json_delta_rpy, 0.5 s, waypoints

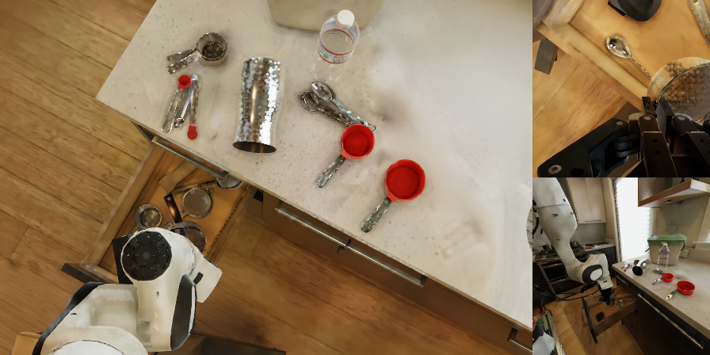R 371 -23 -127, 0 -2 -100, 91 42 -1, 5. Camera 384 -175 884, 19 4 -98, 23 -97 1

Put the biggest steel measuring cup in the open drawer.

{"arm": {"position": {"x": -5.2, "y": 36.0, "z": -106.2}, "rotation": {"roll": 0.7, "pitch": 0.0, "yaw": -2.6}, "grip": 0.00}}
